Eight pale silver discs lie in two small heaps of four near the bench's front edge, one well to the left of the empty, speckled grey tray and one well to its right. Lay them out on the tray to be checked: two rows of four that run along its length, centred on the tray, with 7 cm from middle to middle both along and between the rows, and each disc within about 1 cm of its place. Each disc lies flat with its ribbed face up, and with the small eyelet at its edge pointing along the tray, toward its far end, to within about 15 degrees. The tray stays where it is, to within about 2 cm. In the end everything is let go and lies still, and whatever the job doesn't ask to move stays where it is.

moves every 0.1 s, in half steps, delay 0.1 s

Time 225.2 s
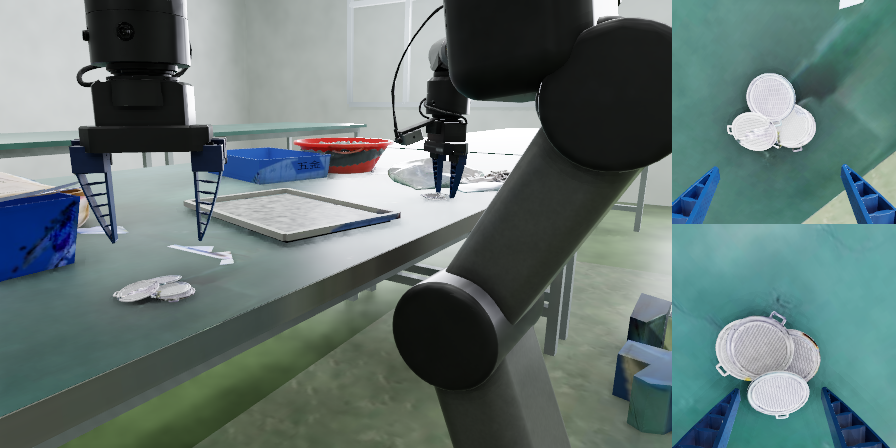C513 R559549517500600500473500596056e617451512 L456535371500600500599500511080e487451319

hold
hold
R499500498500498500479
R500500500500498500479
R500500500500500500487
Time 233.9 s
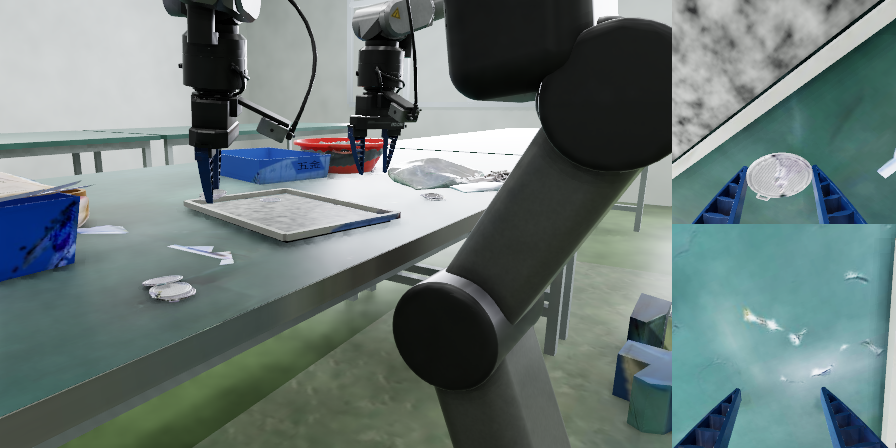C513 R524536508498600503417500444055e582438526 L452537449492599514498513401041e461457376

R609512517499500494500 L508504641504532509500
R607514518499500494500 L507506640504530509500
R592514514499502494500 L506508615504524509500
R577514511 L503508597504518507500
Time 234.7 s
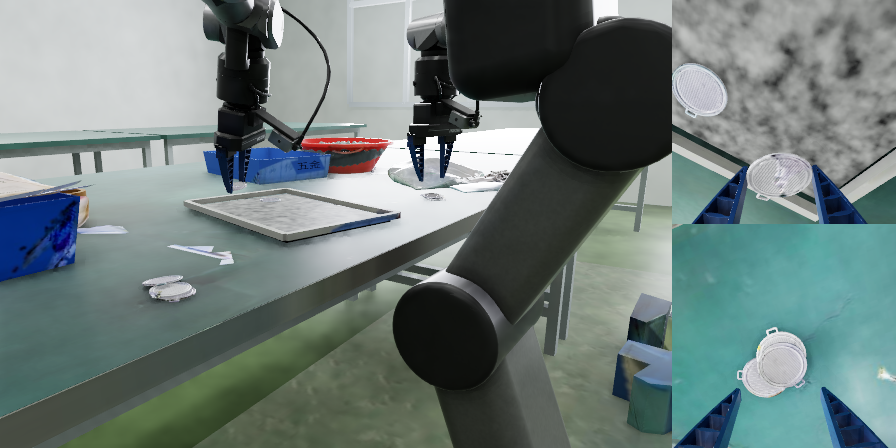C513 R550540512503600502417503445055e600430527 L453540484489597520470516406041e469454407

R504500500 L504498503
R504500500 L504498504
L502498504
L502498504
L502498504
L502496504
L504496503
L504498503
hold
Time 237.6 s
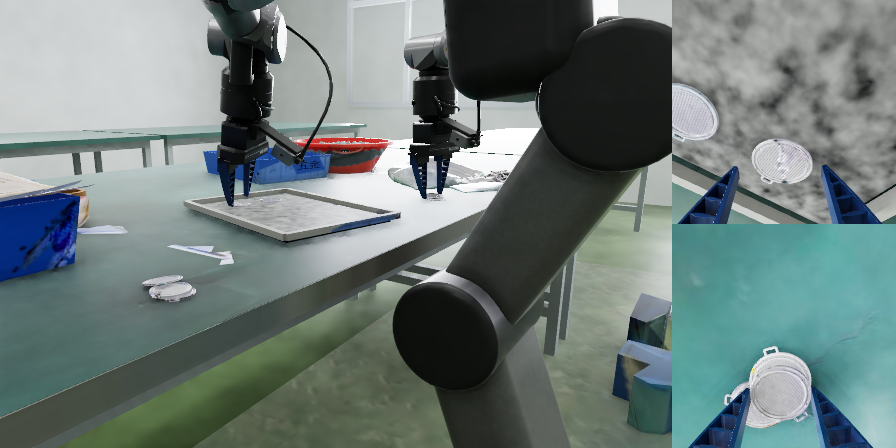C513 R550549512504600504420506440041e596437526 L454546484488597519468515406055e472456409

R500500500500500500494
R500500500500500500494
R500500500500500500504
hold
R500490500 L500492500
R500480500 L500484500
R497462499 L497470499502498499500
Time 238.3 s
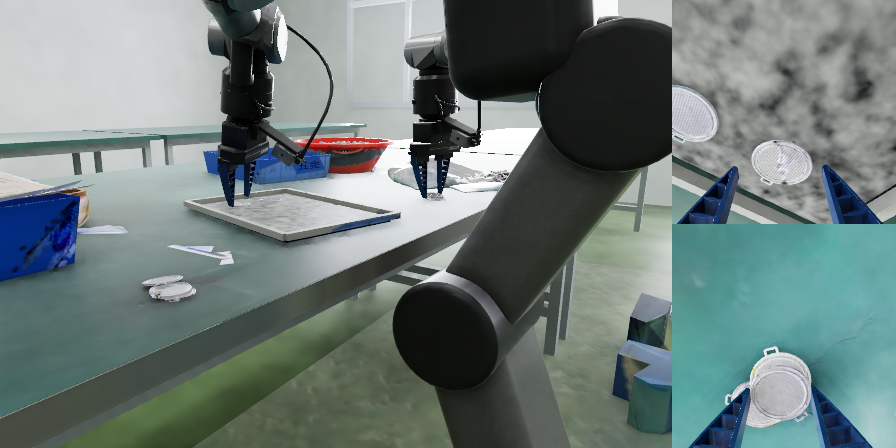C513 R551548512505600503420506440041e597436526 L454545484489597519468515406055e471456409

R494452501 L496458497502496499500
R478450495501504502500 L496456478501484497500
R466454490501508502500 L498460461501474493500
R445470480499512503500 L497476430502458490500
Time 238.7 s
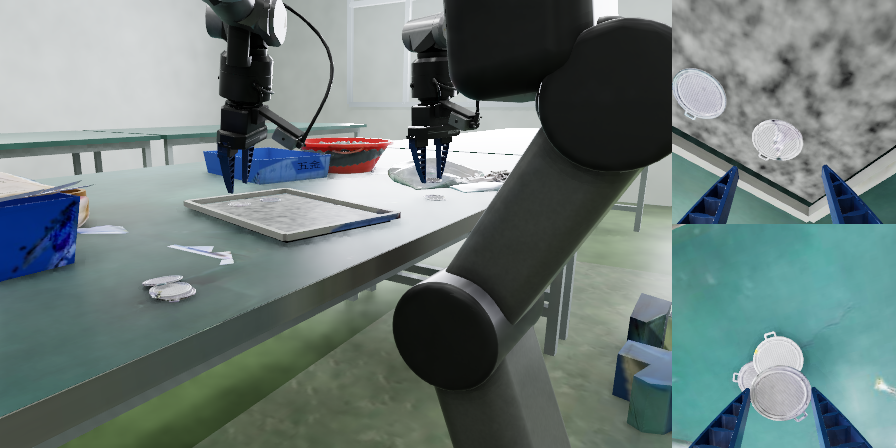C513 R549539511505600503419506442041e596432527 L454538480489598519476515404055e467454404

R431484474499514503500 L497488408502444486500
R415492469499516503500 L497498386499434485500e463498404
R410496467502518504500 L496498375499428485500e467492398
R406496464500520504500 L498500369500428487500
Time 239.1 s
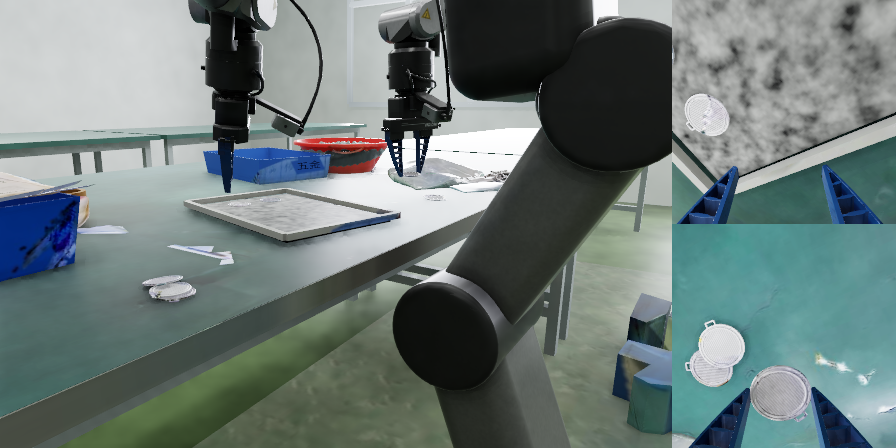C513 R535537505504600503413505451041e587437527 L454536461491598515521517404055e461455388

R406496464499520503500 L498502369500426487500
R407496466499520503500 L498500371498426487500
R406498464499520503500 L498498369498424487500e493470396
R408498463499520503500 L499498369496424488500e496458397
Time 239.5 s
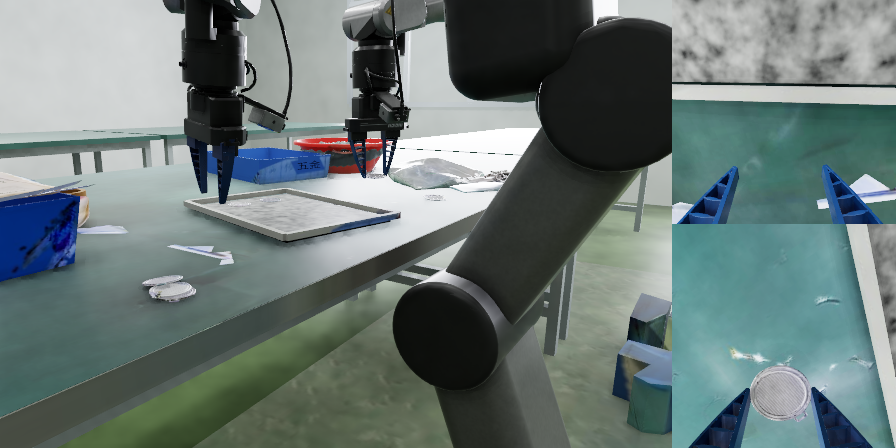C513 R515537497503600502406503467041e569444522 L454536432494599511575511435055e459453364

R408496463499520503500e411500470 L497500368495426489500
R408498463499520503500e412494466 L500502370496426491500
R406502469502518504500 L498504369496424491500
R409508465499518503500 L498508371496426491500
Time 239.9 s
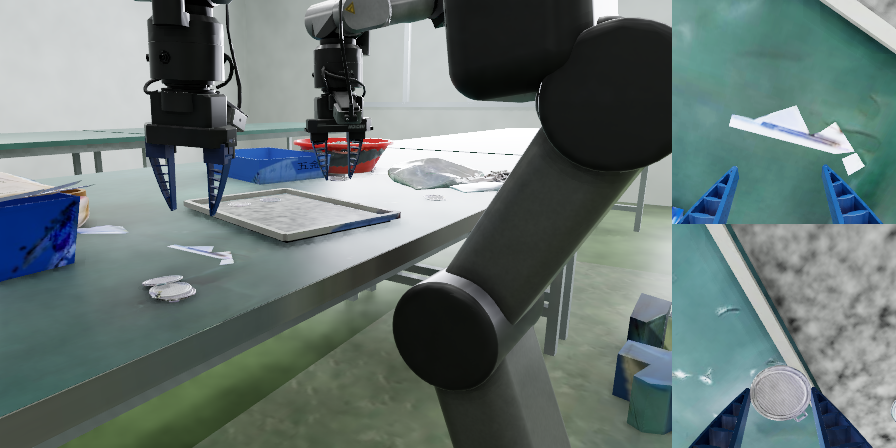C513 R499537491502600501402502479041e554446517 L453536409497600505597505477055e460446346

R413512465499520503500 L497510374495426494500
R427512469499518503500e435496450 L500512393494438496500
R439512472499514503500e444492454 L501512412494450496500
R459508489503508501500 L501508444496468497500
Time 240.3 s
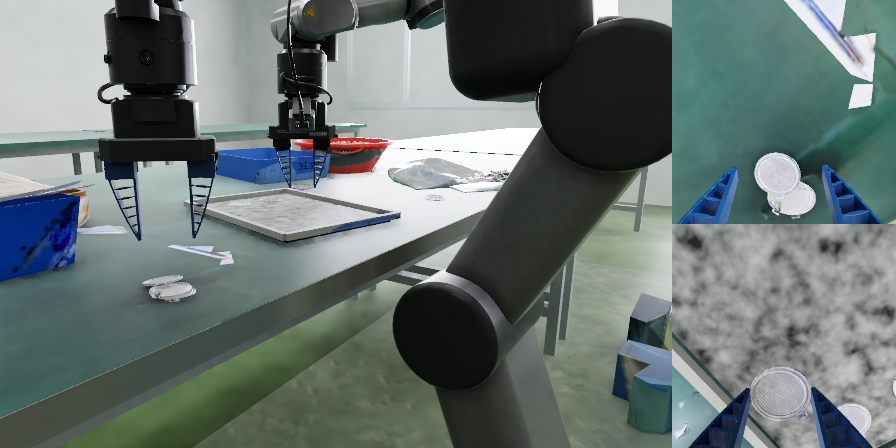C513 R482540484500600500400500493041e541448506 L453539384500600501596500529055e466438331

R473506491500506500500 L496504462497480499500
R489502496 L498500483500490500500
R495498498 L497498495
hold
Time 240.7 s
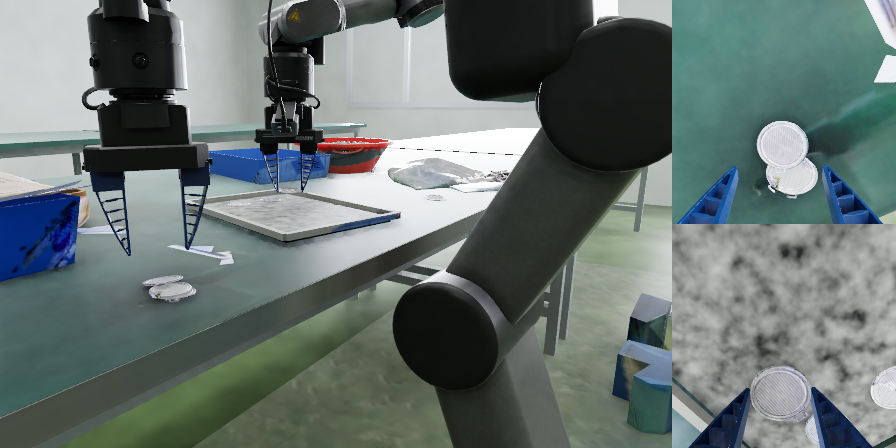C513 R479541483500600500400500495041e537448503 L453540379500600500593500537055e468436328

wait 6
R502506499 L502510499
R503510501 L504520498
R503518501 L505534497
R504522503 L507540496
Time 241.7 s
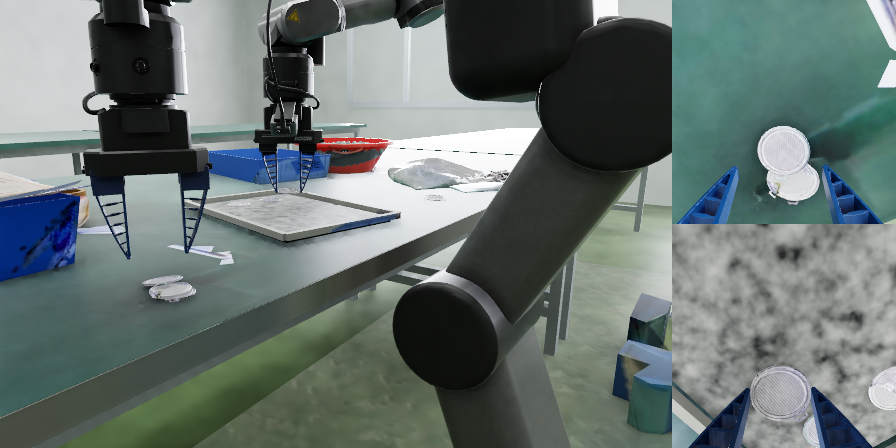C513 R479542483500600500400500496041e537448502 L453542380499600500593501537055e468437329

R503522501 L507536496
R503522501e494500492 L505528497
R502516499e493496495 L503520496
R502510504 L504514498
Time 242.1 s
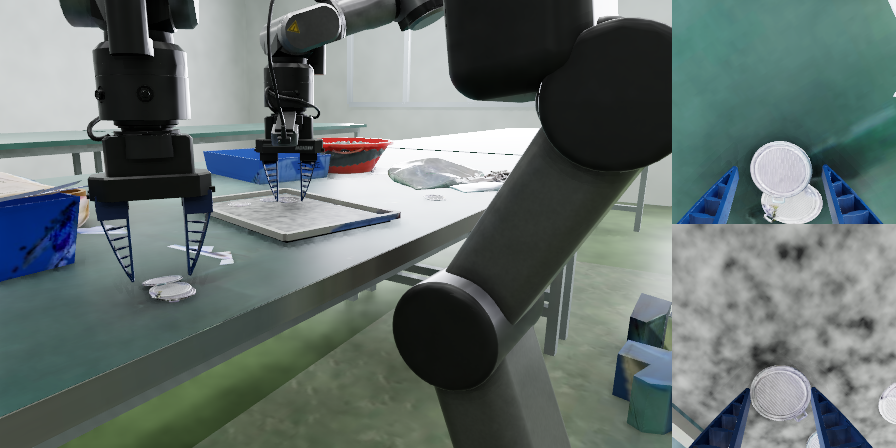C513 R479546482500600499400500495041e536449501 L453548380500600500593500538055e468441330

R499506503 L503508496
L504506498
L503504496
L503504496
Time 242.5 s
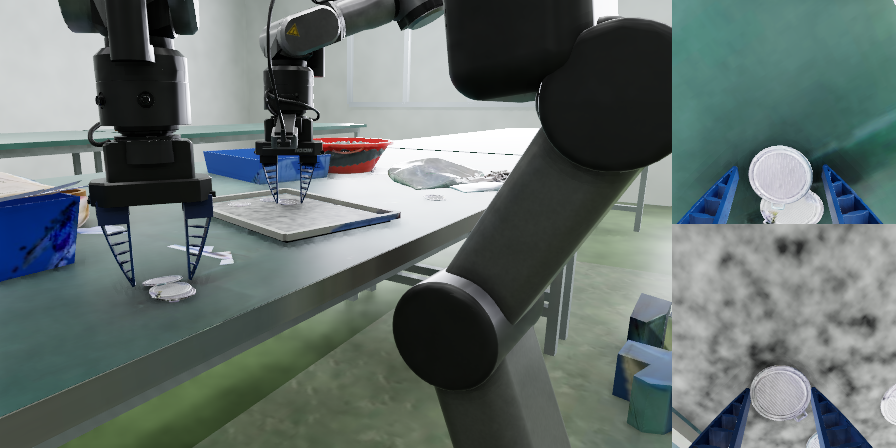C513 R479547483500600500400500496041e536449501 L453549380500600500593500538055e469442330

L503504496
L501504497
L503504496
L504504498
L504502498
L504502498
L504502498
L504502498
L504502498
R500500500500502500515 L502502499500500500480
R500502500500502500515 L502502499500500500480
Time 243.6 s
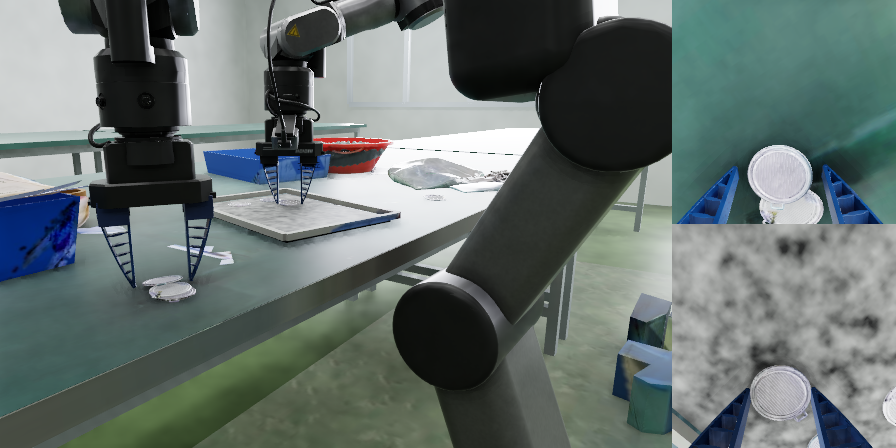C513 R479547483500600500400500496043e536449501 L454549380500600500593500538051e469442330

R500500500500500500511 L500502500500500500488
L500502500500500500494
L500502500500500500494
L500502500500500500494
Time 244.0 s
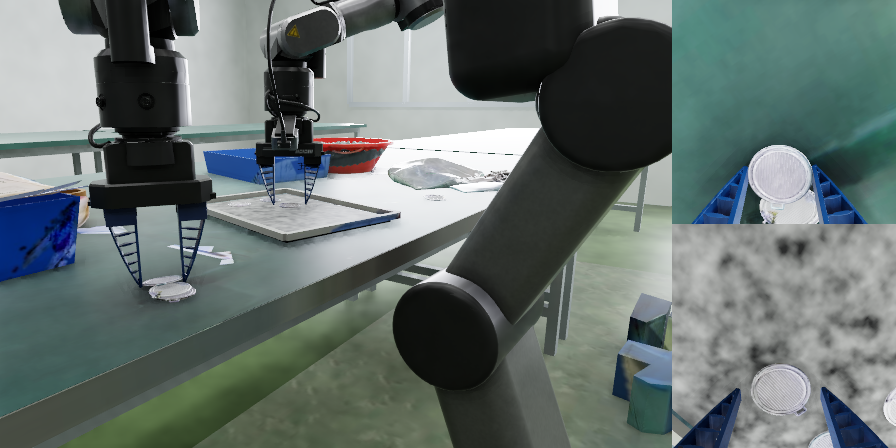C513 R479547483500600500400500496055e536449501 L454549379500600500593500537041e469441330

R500492500 L500490500500500500504
R500482500 L500480500
R501468502 L501462502
R501458502 L497450504500502500500
R511456508500504500500 L496446520500516500500
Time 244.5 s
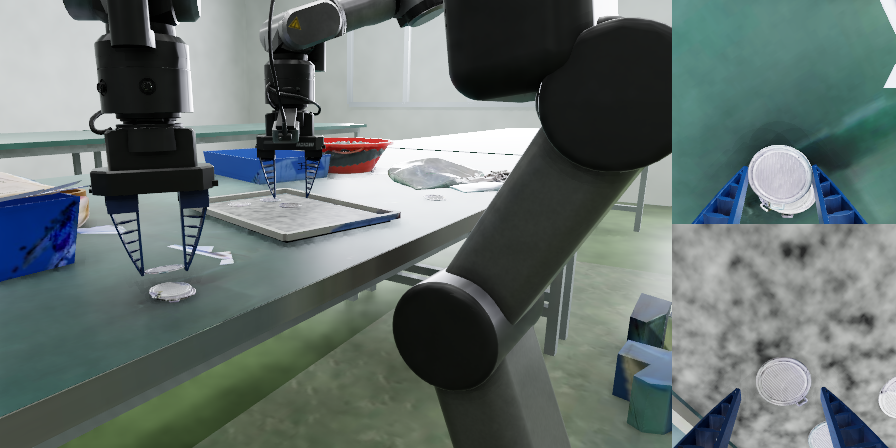C513 R480543483500600500400500496055e537447503 L455544379500600500593500537041e468439329

R521460512 L498450532501528502500
R539474521501508502500 L503466556503544501500
R550486524501510502500e538474544 L504482567501556502500
R564496531500510500500e546476547 L510492587502566499500
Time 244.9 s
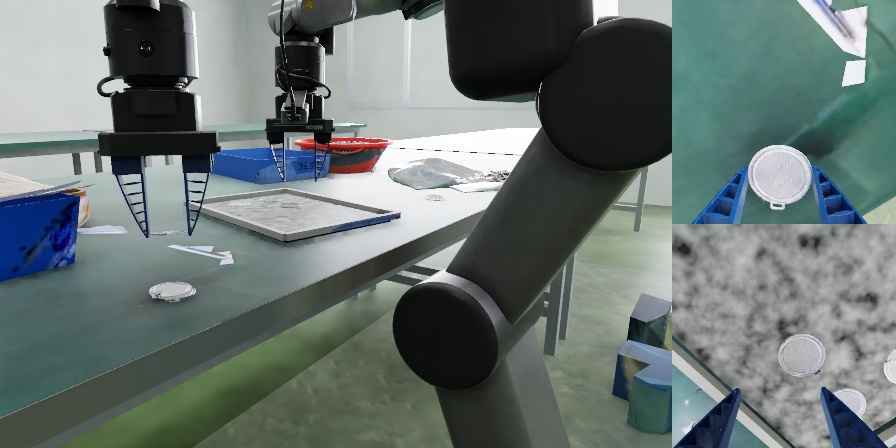C513 R487536486499600500400499501055e543443511 L455536388500600499600500508041e465438334

R571498534502510499500 L511496593502572499500
R574500537502512499500 L508498597501572502500
R575502534499512498500 L509498594501572502500
R573502535499514498500 L509496594500574500500
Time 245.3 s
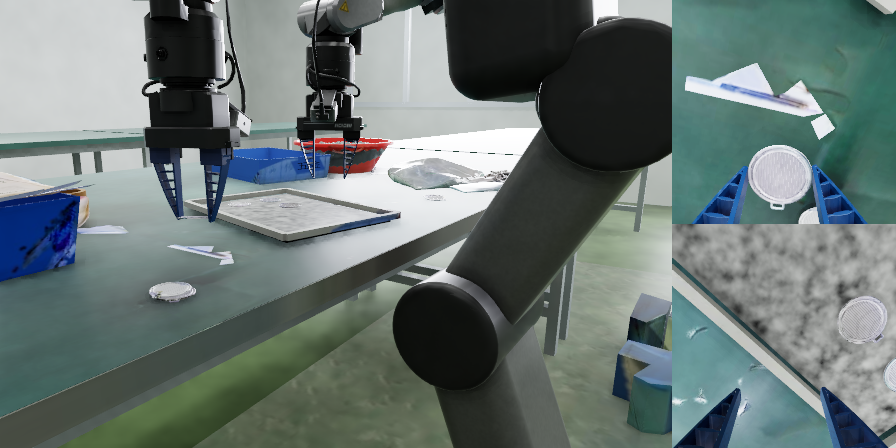C513 R501536493500600500400500509055e554439519 L458536407500600500590500456041e459445348

R572502533500514500500 L508496592500574500500e472500588
R574500532500512500500 L511496593503574501500e473490589
R577500533500512500500 L507496590501574502500
R575502534500514500500 L510498591500574500500
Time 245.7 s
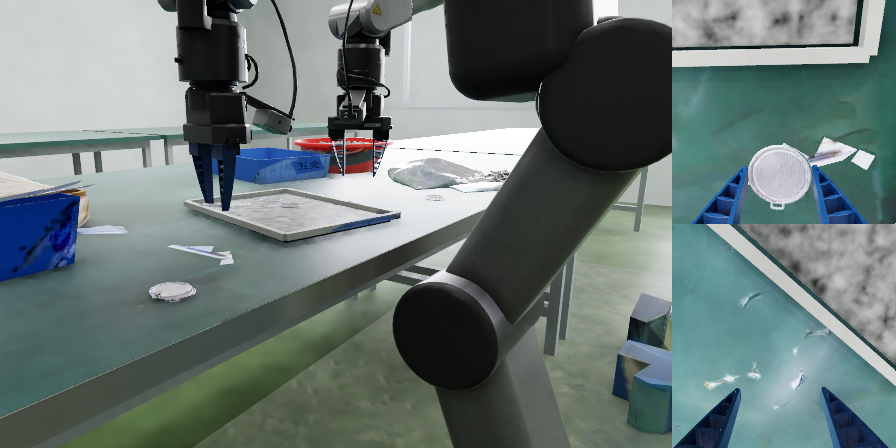C513 R513536499500600500401500517055e566436524 L460536423500600500559500419041e456447363

R576502531500514500500 L511496593500572500500
R574502532499512498500 L510496591501572502500e496482591
R577500533499512498500 L510496591501572502500e501476591
R575502534500514500500e574484505 L507498590501574502500
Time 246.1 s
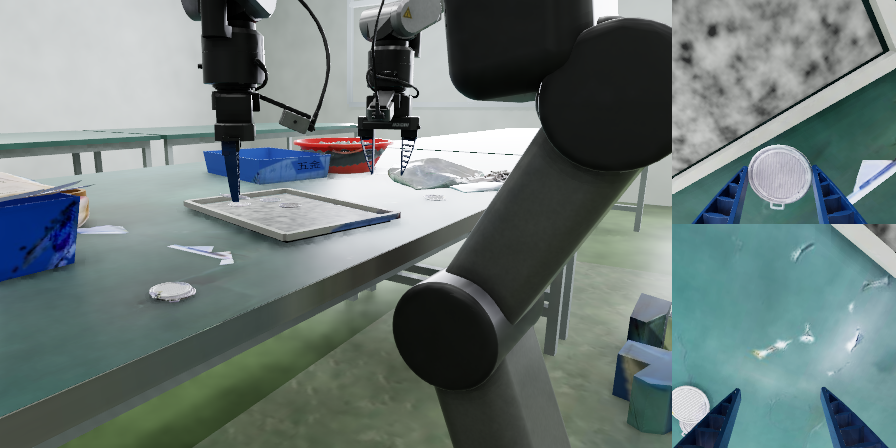C513 R528536505500600500403500526055e579432528 L462536441500600500508500400041e455447381

R577506533500514500500e574486501 L510502591500572500500
R573510531500514500500 L511506589500570500500
R572512531502512499500 L511508589500568500500
R562512525499510498500 L508508574500558500500e531492572
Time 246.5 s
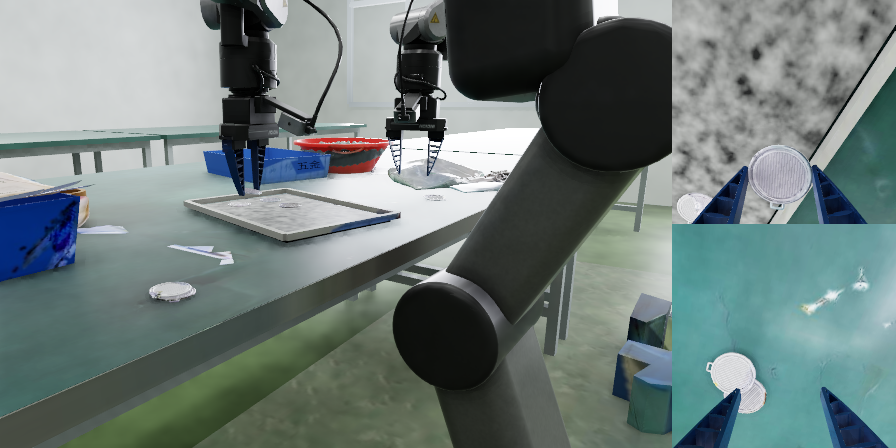C513 R542537512499600500406499534055e593429528 L464538459500600500456500410041e459446397

R553514521499510498500 L506508562501546502500e529492559
R535510516500508500500 L500506540501530502500
R524508513 L504504525500518500500
R511504508 L499502512500508500500
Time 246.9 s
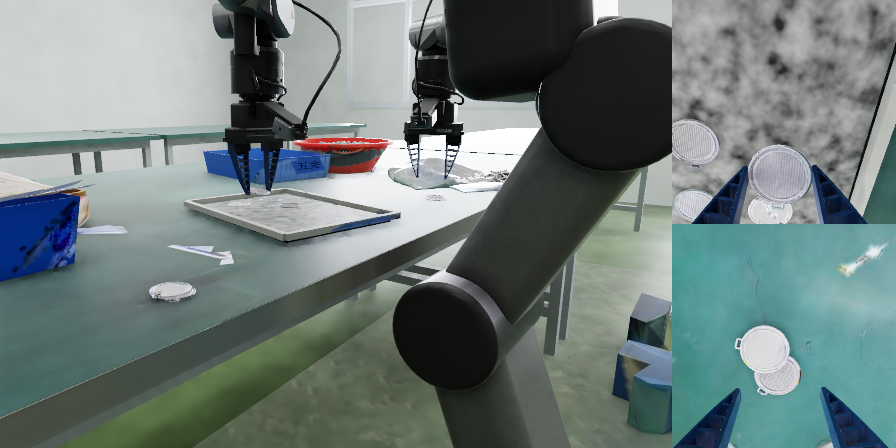C513 R551539515500600500408500539055e599426527 L466540470500600500431500428041e464445408

R504502504 L500498504
hold
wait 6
R501502497502510499500 L500502500
R500504496502518499500
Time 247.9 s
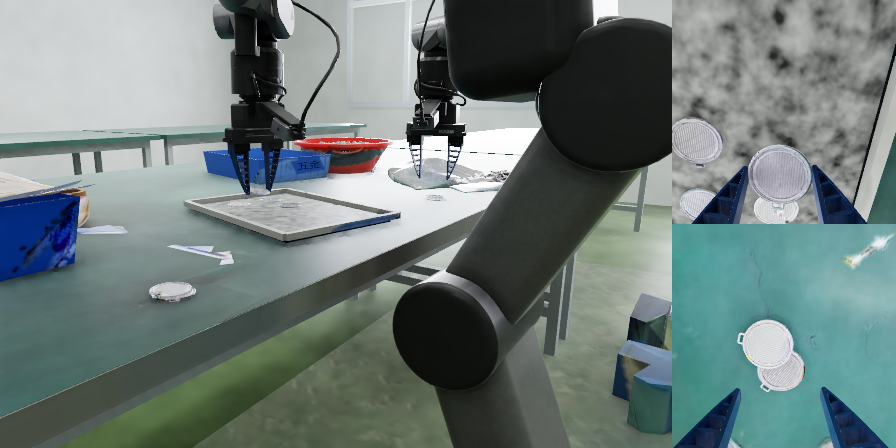C513 R552540516500600500409500541055e600426527 L466540471500600500429500429041e465445409

R498506487500534500500 L500504500
R497506486503550501500 L500506500
R498506483503558501500 L501508502
R499508480504560503500 L503508501
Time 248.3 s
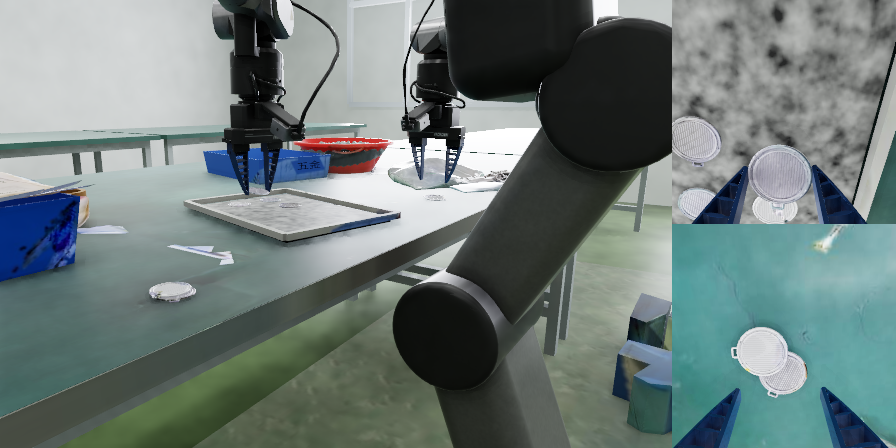C513 R552541515500600503430498571055e599428527 L465540471500600500429500429041e465445409

R500510482504560503500 L502508499500498500500
R501510479502560504500 L502510499
R498510483502558504500 L502510499e501494506
R498510483502554504500e509534491 L502510499e501494506
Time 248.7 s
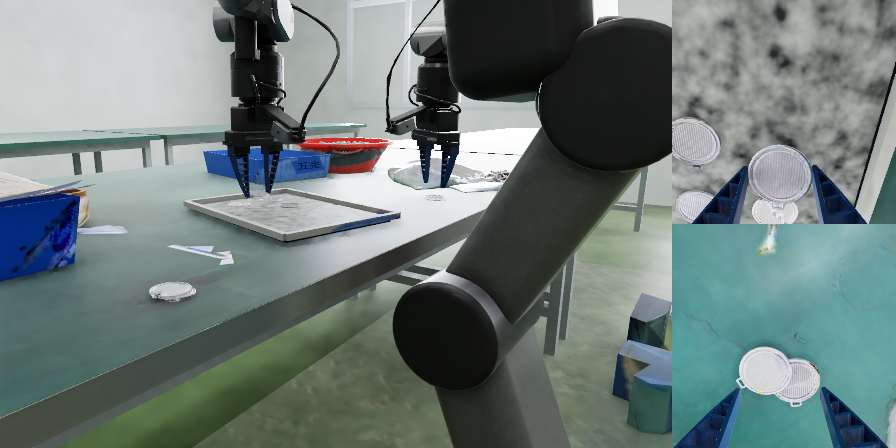C513 R552543512499600505463495593055e599432526 L466541471500600500430500429041e466446410

R497512486501538502500e509532491 L498506501
R502512486501526502500 L500508500
R502518495500512500500 L503514501
R500526496 L502520499
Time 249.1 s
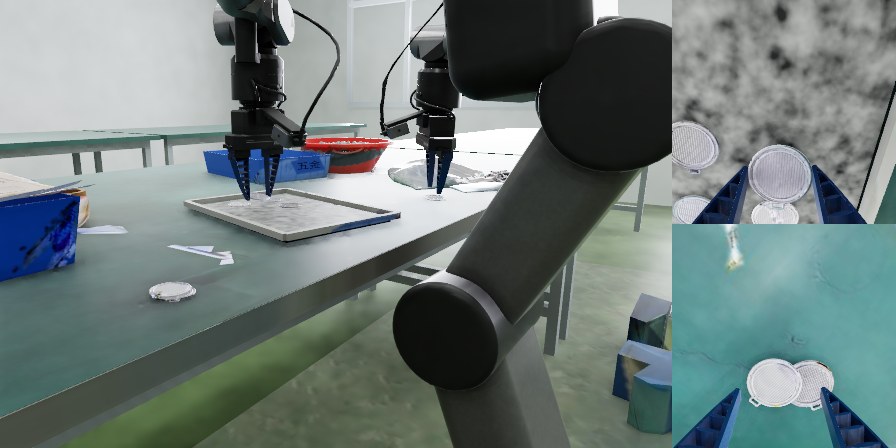C513 R552546510499600507488493599055e600437525 L465543471500600500430500428041e466446410

R499522498 L502518499
R500516496 L502512499
R499508498 L502508499
L502506499
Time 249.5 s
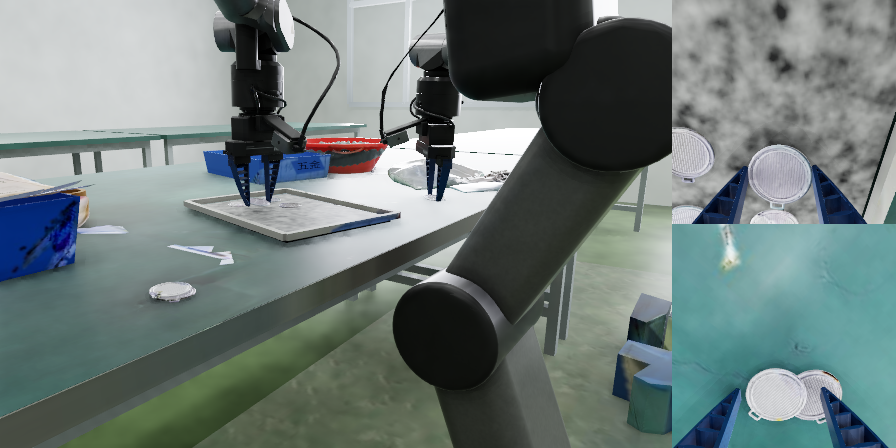C513 R552549510499600507488493599055e600439524 L466545471500600500430500428041e467447411

L502504499
hold
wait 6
R500500500500500500480 L500502500500500500515
R500500500500500500480 L500502500500500500515
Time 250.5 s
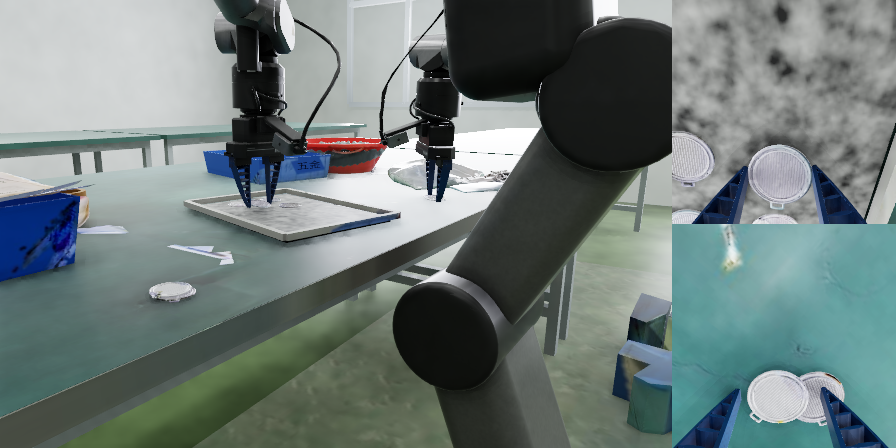C513 R552549510499600507488493599048e599440524 L466545471500600500430500428045e467447411

R500500500500500500487 L500502500500500500510
R500500500500500500494
R500500500500500500494
R500500500500500500494
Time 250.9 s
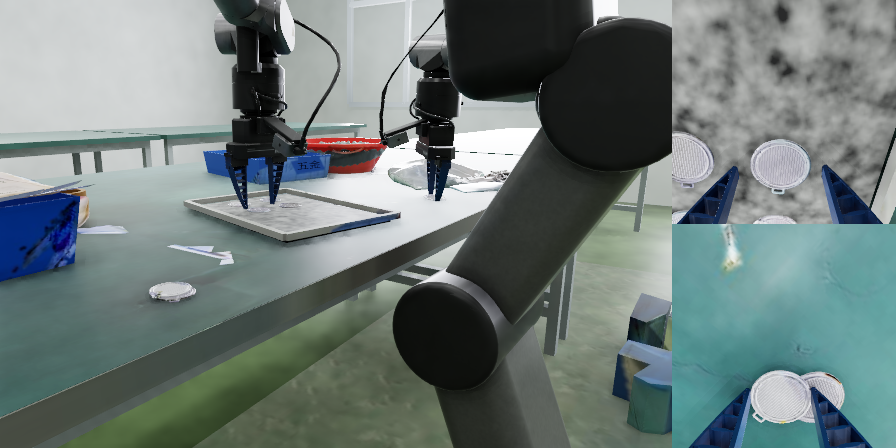C513 R552549510499600507488493599041e600439524 L466546471500600500430500428055e467447411

R500490500500500500504 L500492500
R500478500 L500484500
R498460501 L497470499500498500500
R494448501503498501500 L496460497500496500500
R484448495503484501500 L496458484500484500500
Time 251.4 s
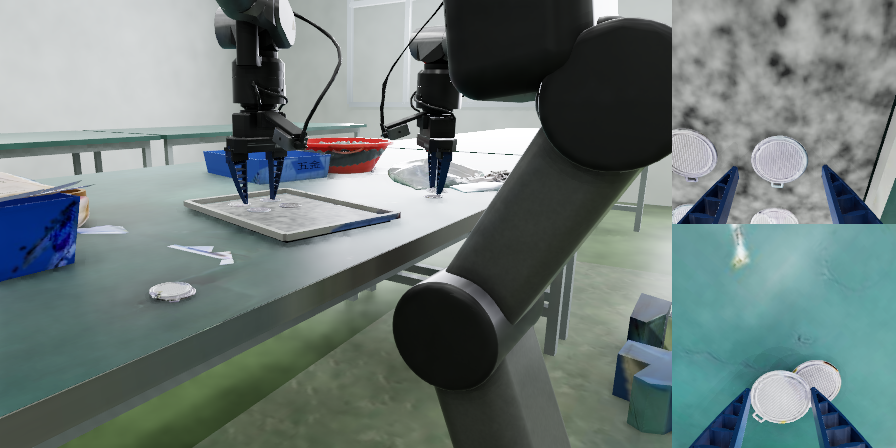C513 R552543510500600507488494599041e600436525 L466541470500600500431500428055e465445409

R477452489500472500500 L495462471500472500500
R463468480499454498500 L492474448500456500500
R452482475501440497500 L491484433503444501500
R441494462498430496500 L493496414500434500500
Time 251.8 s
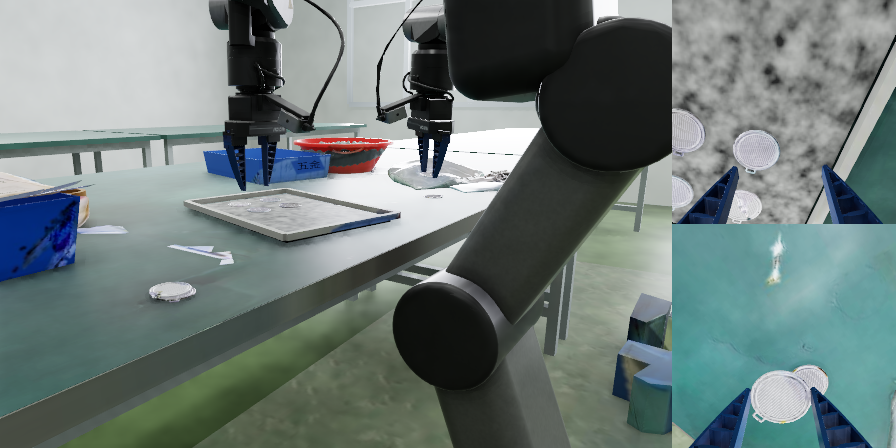C513 R547537507500600506463494593041e597434526 L465536462500600500452500412055e460441402

R437496460498424496500 L494500407500428500500
R437498462498422496500 L492500403500426500500
R437498462498422496500 L491498402500424500500
R437498462501422497500 L492498403499424498500
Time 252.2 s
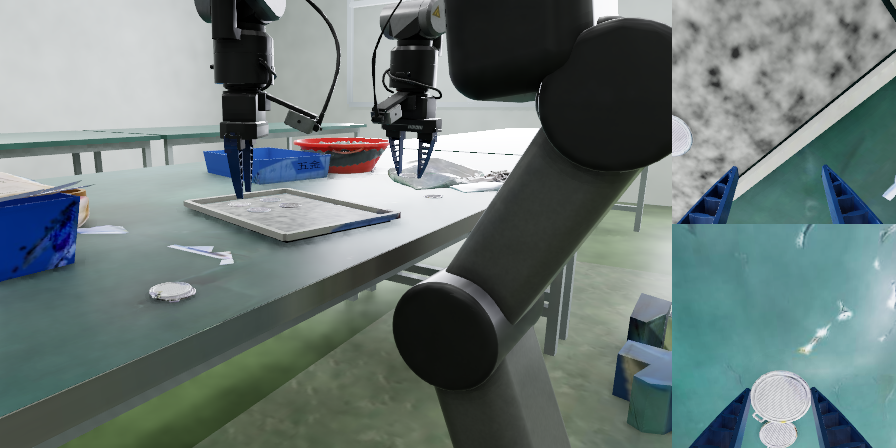C513 R535536498500600504419498558041e585439526 L464536444499600500504500400055e454440386

R437498462501420497500 L492498403499426498500
R438498461499420498500 L490498404500424500500
R437498462499422498500 L492498403500424500500
R437498462499422498500 L492500403500424500500
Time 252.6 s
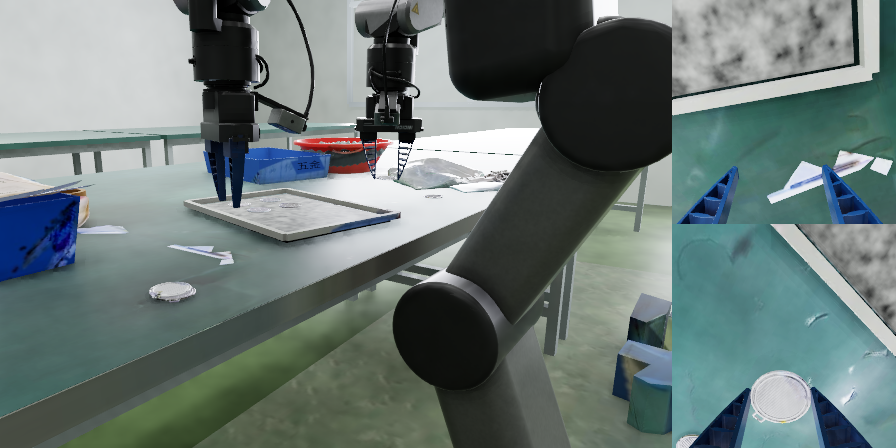C513 R522536489500600503400500495041e569441524 L462536422500600500563500422055e453438366

R435496463499422498500 L492500403500424500500
R435498463499422498500 L492498403500424500500
R436498461500422500500 L492498403500424500500
R436500461500422500500 L491500402500424500500
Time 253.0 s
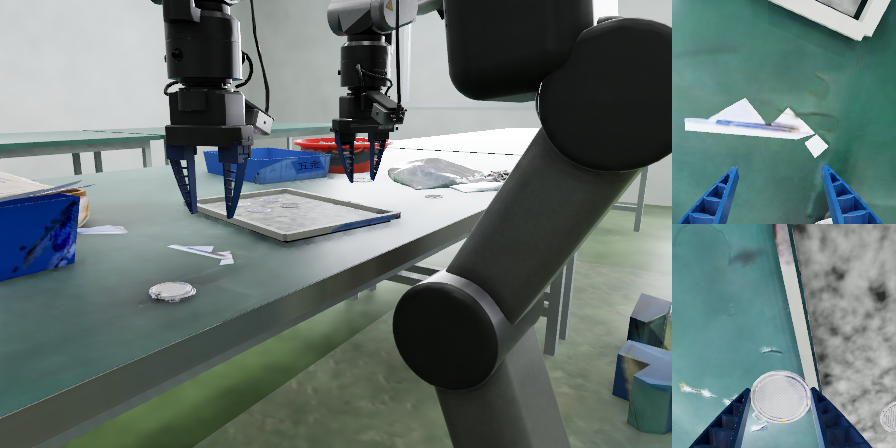C513 R511536482500600502416501446041e557441520 L460536405500600500592500462055e455434351

R437504462499422498500 L493504401500424500500
R437508464498424501500 L492508403498424501500
R439512463498426501500 L493510405498426501500
R449514470500440500500 L494510420500440500500
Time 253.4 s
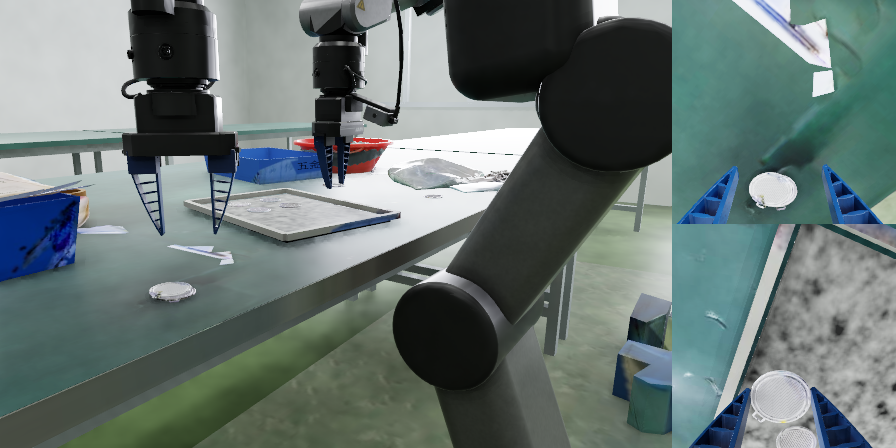C513 R498538474500600500459500409041e545441513 L459538386500600500599500517055e460428337

R456514475500450500500 L495510431500450500500
R472512485500466500500 L496508455500466500500
R482508491500482500500 L496506470497480499500
R492504497500492500500 L498502487500490500500
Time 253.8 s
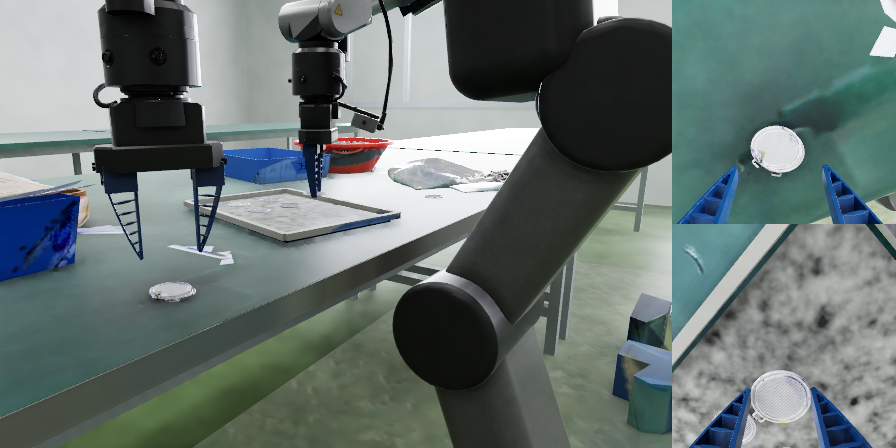C513 R491541469500600500490500400041e538442507 L458540374500600500589500546055e464423330

L497500495
hold
hold
hold
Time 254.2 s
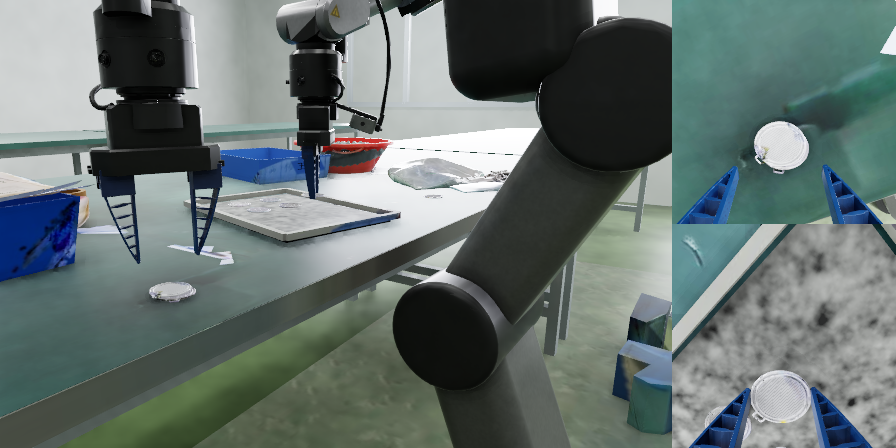C513 R490541469500600500493500400041e538442507 L458540373500600500587500548055e465423330

R500504500 L500508500
R500510500 L500516500
R500516500 L503528501
R500520500 L500532500
R502520499 L502530499
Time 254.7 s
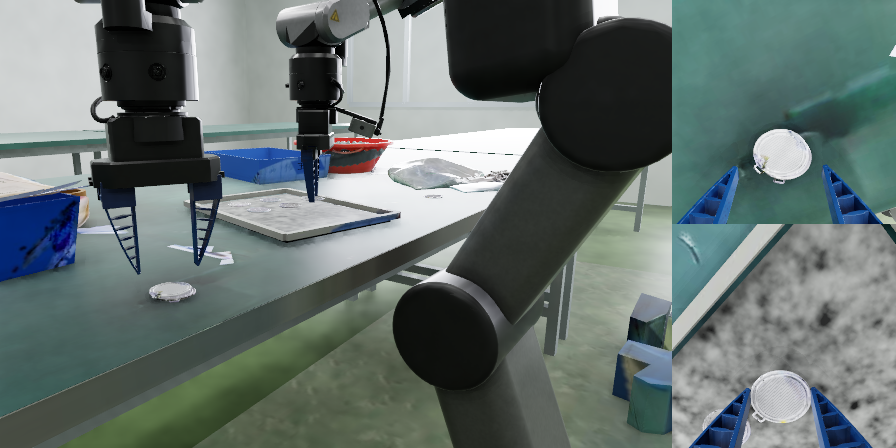C513 R490543469500600500493500400041e538443506 L458544373500600500587500549055e464425330

R502520499 L500524500
R502516499 L503518501
R502512499 L501512502
R502506499 L500506500
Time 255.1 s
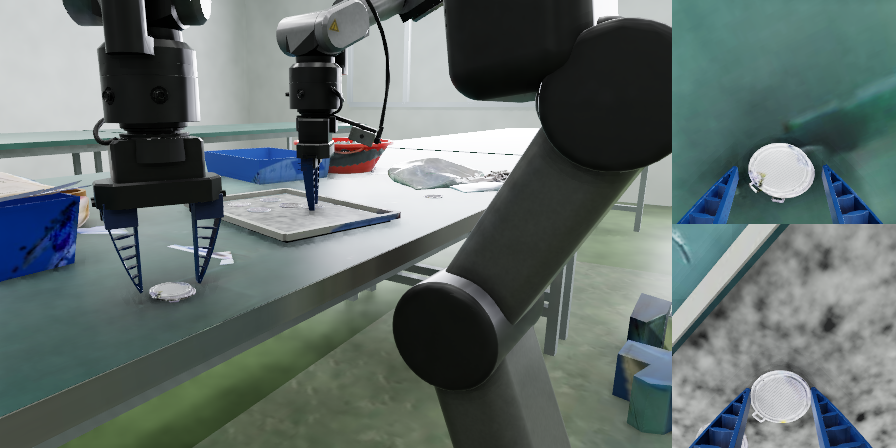C513 R490546469500600500492500400041e538445505 L458548373500600500587500549055e464429331

hold
hold
hold
R500502500500500500515 L500500500499500498480
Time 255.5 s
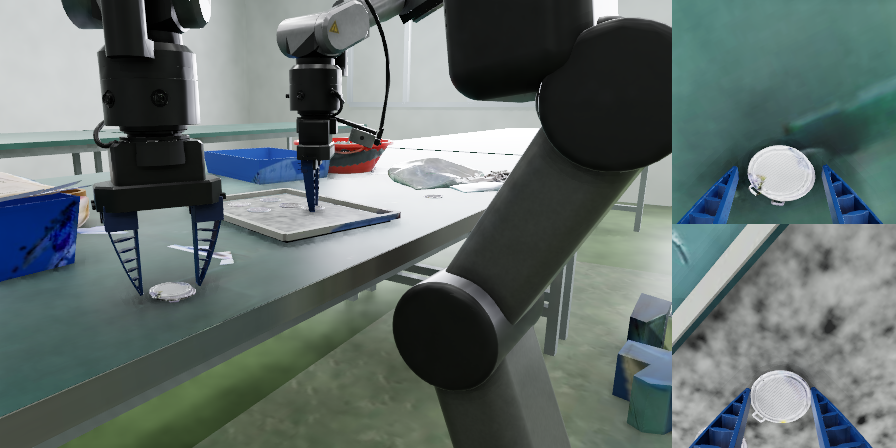C513 R490547469500600500493500400041e538445505 L458548373500600500587500549055e464429332

R500502500500500500515 L500500500499500498480
R500502500500500500511 L499500503500500500488
L499500503501500502494
L499500503500500500494
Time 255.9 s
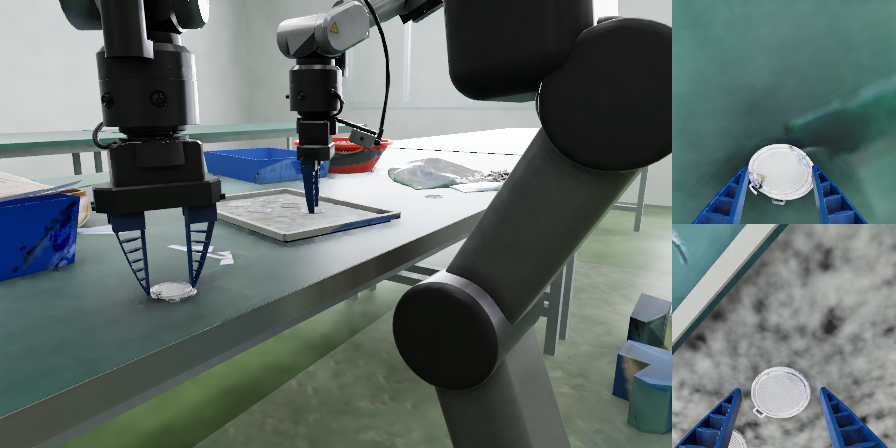C513 R490547469500600500492500400055e538446505 L458548373500600500587500549041e464429332

L503500501500500500494
L501500502500500500504
hold
hold
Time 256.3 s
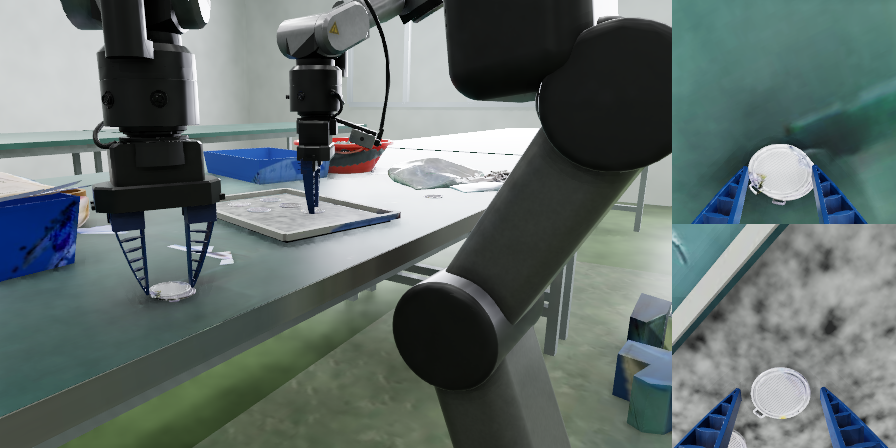C513 R490547469500600500492500400055e538446505 L458548373500600500587500549041e464429332

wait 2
R500490500 L500490500
R500482500 L500480500
R501468502500502500500 L497462504
R502458504500504500500 L496450506501504502500
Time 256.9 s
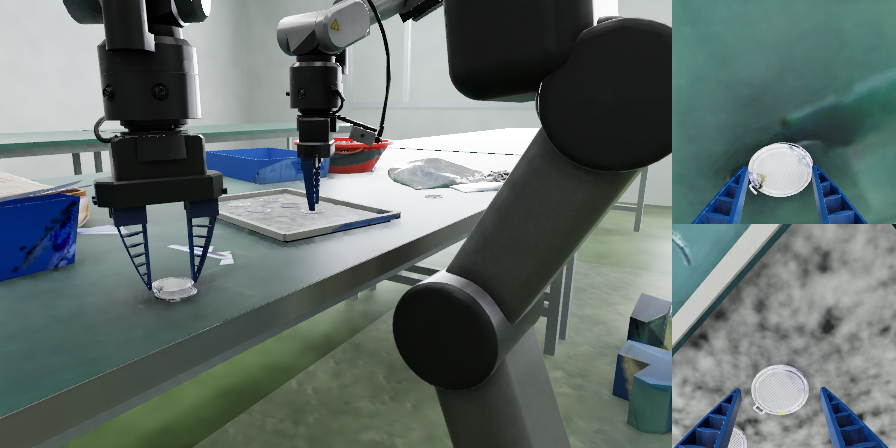C513 R491545469500600500493500400055e538444506 L459546373501600500587500549041e464428331

R513456513500516500500 L499450525501518502500
R527458522500526500500 L504454543501528502500
R549472540500540500500 L511470575503546501500
R563486549500552500500 L517484592503560501500
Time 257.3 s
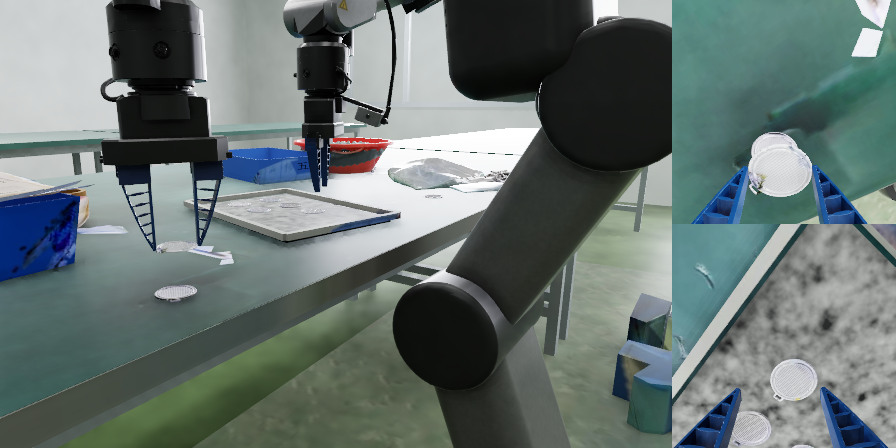C513 R495537472500600500478500403055e542440511 L459537378500600499594500535041e463424333

R580496561500562500500 L521492615503570501500
R588498564500568500500 L522496621503576501500
R591500566500570500500 L522498625503580501500e472566592
R590500565499570498500 L522498621501578502500e478556600
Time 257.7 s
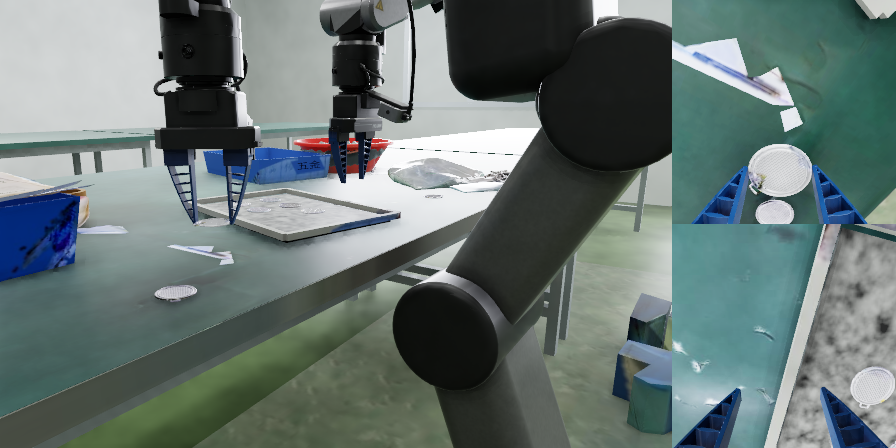C513 R510536485500600501436500423055e558438521 L464536400500600499599499483041e457434346

R588500565499572498500 L523496627503578501500
R588498565500572500500 L521496623503578501500
R591500566500570500500 L522500621501578502500
R591504566500572500500 L524502620500578500500
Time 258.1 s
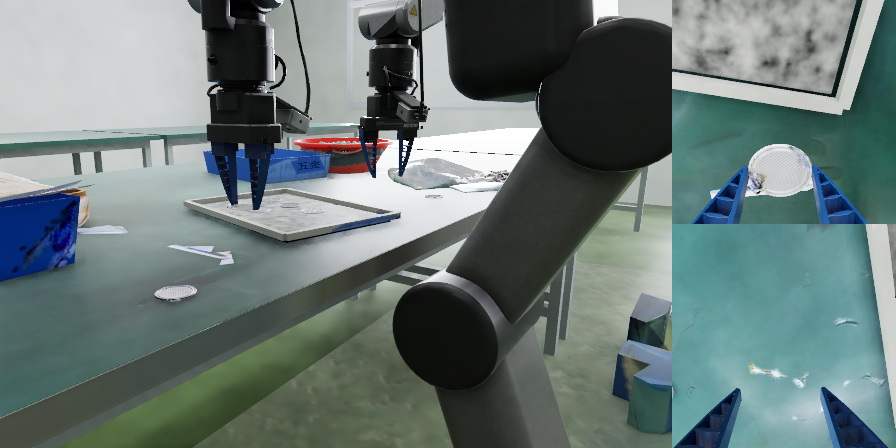C513 R528536498500600500406500465055e577434527 L469536424500600500573500431041e454443368

R588508565500572500500e597480501 L526506619500576500500
R588512564499568498500e589478496 L521508615501574502500e520494617
R576514554499558498500 L519510596501562502500e522490598
R563512547500548500500 L512510581501550502500
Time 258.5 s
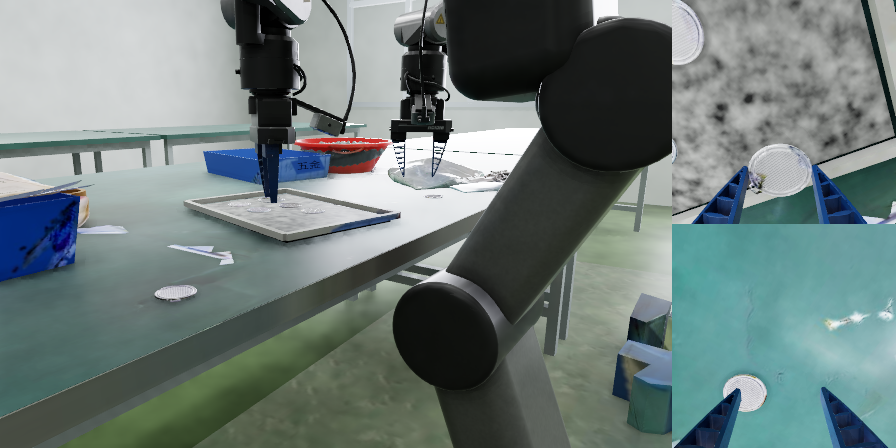C513 R544538511500600500401500514055e595430528 L475538447501600500525500403041e457445391

R540508531500532500500 L508510552501532502500
R529506522501520497500 L505506533501518502500
R511502508500510500500 L498502514500508500500
R504500503 L499498507
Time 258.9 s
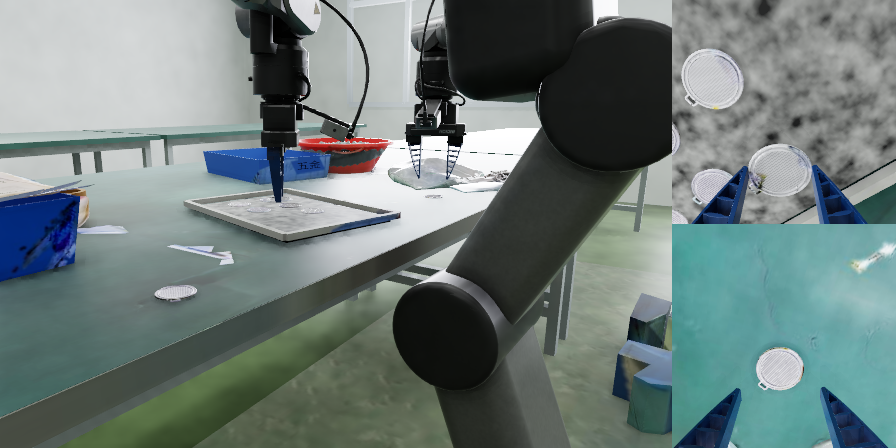C513 R552540517500600500406500534055e601427527 L477540457500600500503500400041e460445401

L497498504
L497498504
L497498504
L499498503
L499498503
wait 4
R500510500 L498504501
R500520500 L498508501
R500534500 L499516498
